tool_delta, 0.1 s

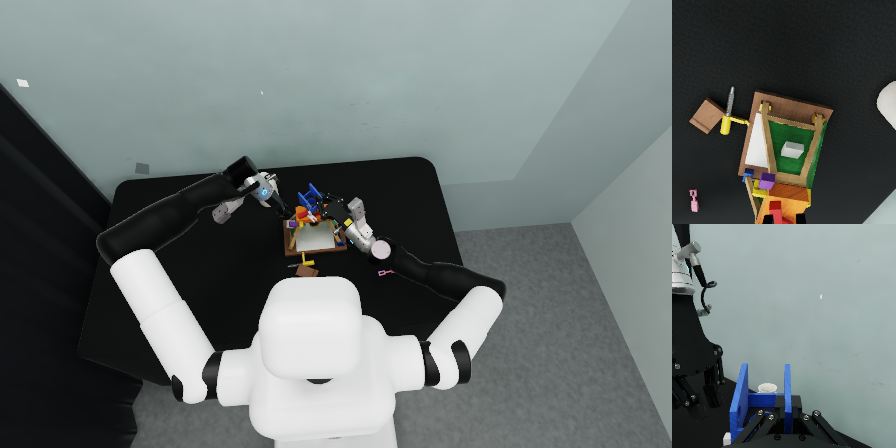R -54 989 674, -70 -17 70, 71 -2 70, 6. L -161 1025 643, 32 94 15, -42 1 91, 22. Camera 1238, 0 87 50, 100 0 0

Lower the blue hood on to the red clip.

R498500500500500500494 L500500500500500500499
